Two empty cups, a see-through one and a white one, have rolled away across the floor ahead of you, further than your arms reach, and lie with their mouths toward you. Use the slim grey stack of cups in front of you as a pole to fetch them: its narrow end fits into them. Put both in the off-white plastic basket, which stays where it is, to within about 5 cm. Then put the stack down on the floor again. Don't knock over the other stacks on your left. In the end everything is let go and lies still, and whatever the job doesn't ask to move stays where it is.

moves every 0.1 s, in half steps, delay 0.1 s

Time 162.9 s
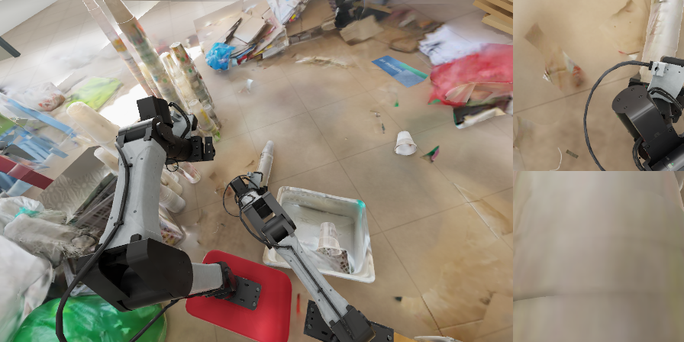C559 R467726358516576563598493484066 L433621338504590544600497497098

R475344533517504509490
R473362545525506510490
R489350535523506509490
R507330521519506507490
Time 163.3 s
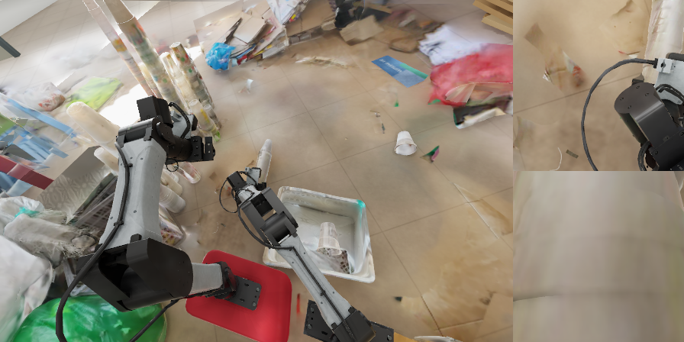C559 R466717357514578561599494486066 L433621338504590544600497497098

R502338527521508507490
R492352543527508508490
R512350528523506508490
R542344502518506505490
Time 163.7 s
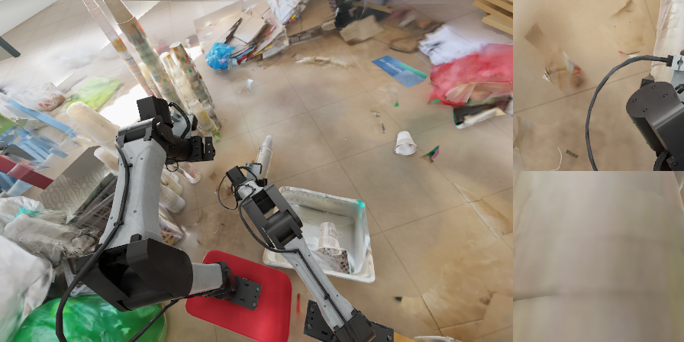C559 R468707355513579560599495485066 L433621338504590544600497497098

R537354512519506505490
R548342515523508508490
R565346500521506507490
R575360487518504505490
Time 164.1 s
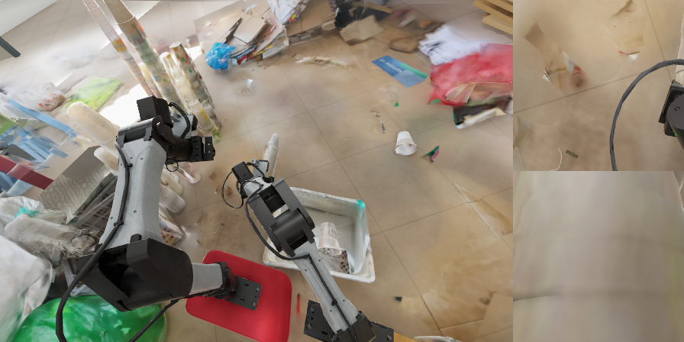C559 R479696350513581557599495484066 L433621338504590544600497497098

R573370497519504505490
R565380498521504505490
R540398504522502503490
R540406502520502503490
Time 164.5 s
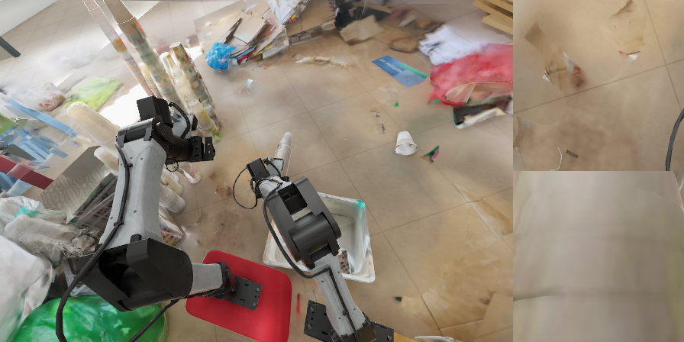C559 R492688345513582556598496482066 L433621338504590544600497497098

R549410497520504503490
R566410490520504503490
R550412505522506503490
R550418503522504501490
